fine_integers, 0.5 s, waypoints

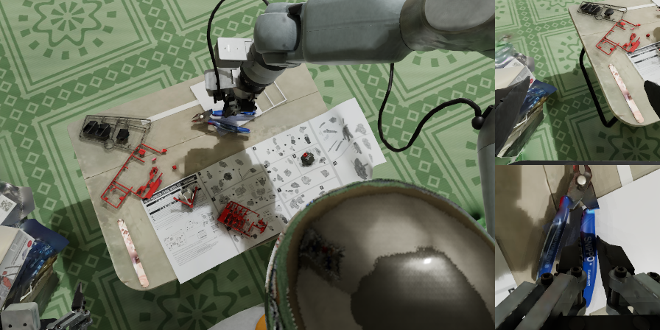R 550 -42 26, 8 33 -94, 97 -23 0, 13. L 291 333 176, 77 -22 -60, -25 -97 3, 92. Camera 55 85 1160, 31 -11 -94, -33 -94 0
54961,-4197,2557,-22714,-18064,-4029,1310,29058,33345,17605,26667,-3221,13351,9220

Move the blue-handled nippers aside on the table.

51320,-1332,2598,-23693,-16941,-4230,0,29058,33345,17605,26668,-3221,13351,9220
